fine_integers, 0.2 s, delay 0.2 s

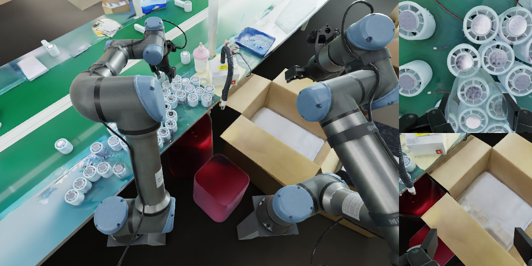R 375 -363 405, 45 0 -90, 0 -100 0, 87. L 682 156 131, 0 0 -100, -44 -90 0, 64. Camera -144 19 954, 51 -3 -86, -6 -100 0
37493,-36339,40547,30569,29,7192,8731,68217,15581,13052,30551,-7124,38,6360

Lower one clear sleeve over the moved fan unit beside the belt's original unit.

37494,-36340,40548,30568,29,7192,8733,73306,25723,12728,30932,-5346,-88,4532
